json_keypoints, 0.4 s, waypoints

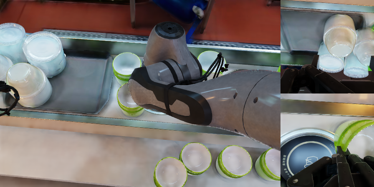R 461 -16 205, -1 14 -99, -3 99 14, 5. L 350 410 405, 47 0 -88, -3 100 -2, 88. Camera 57 -27 961, 48 4 -88, 8 -100 0
{"right": {"points": [461.7, -32.8, 323.9, 461.5, -28.7, 203.3, 460.7, -4.2, 206.7]}, "left": {"points": [293.7, 409.8, 510.8, 348.9, 464.0, 404.3, 352.0, 355.7, 405.9]}}

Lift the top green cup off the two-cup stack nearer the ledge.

{"right": {"points": [462.4, -34.8, 398.6, 461.4, -26.7, 278.4, 460.7, -7.0, 281.4]}, "left": {"points": [325.2, 392.8, 521.6, 366.5, 425.2, 400.8, 379.9, 320.6, 426.0]}}
